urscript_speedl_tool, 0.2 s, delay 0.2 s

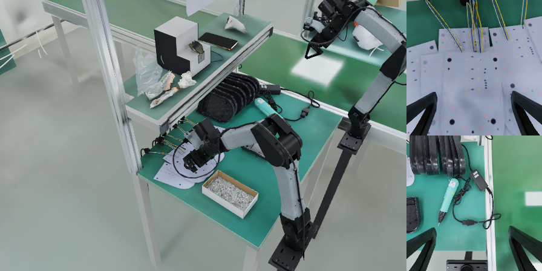R 451 757 1276, -39 89 24, 57 2 82, 98. L -30 1019 914, -42 82 39, 67 -1 74, 97. Camera 1059, 0 70 72, 100 0 0

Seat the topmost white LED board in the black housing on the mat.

speedl(in_tool([0.000, 0.000, 0.000, 0.00, 0.00, 0.00]), a=5) # right
rq_move(0) # right
speedl(in_tool([-0.010, 0.003, 0.015, 0.00, 0.00, 0.00]), a=5) # left
rq_move(0) # left
